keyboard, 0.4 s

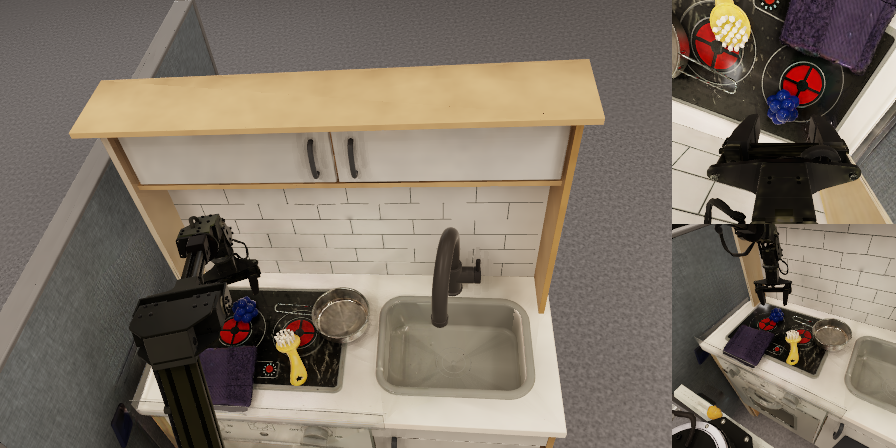R -276 816 609, 0 100 -3, -95 -1 -30, 55. Camera 882, -10 74 67, 99 13 0

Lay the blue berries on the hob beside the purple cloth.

> r10 w1
